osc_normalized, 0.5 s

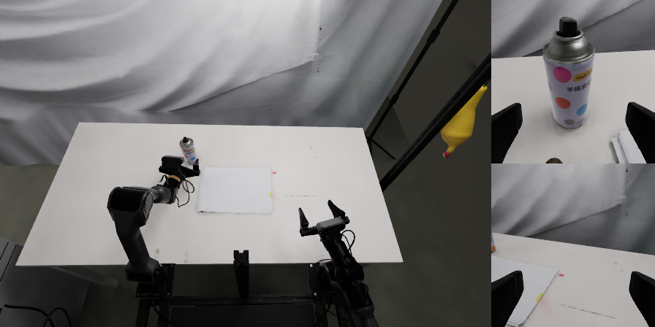R 188 -254 197, 96 24 -12, 24 -97 1, 100. L 453 239 102, 92 -12 -37, -13 -99 -1, 100. Camera -172 -18 1039, 54 0 -84, -1 -100 -1

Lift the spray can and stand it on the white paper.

[0.000, 0.000, 0.000, 0.000, 0.000, 0.000, -1.00, 0.000, -0.002, 0.003, -0.006, 0.006, 0.003, -1.00]
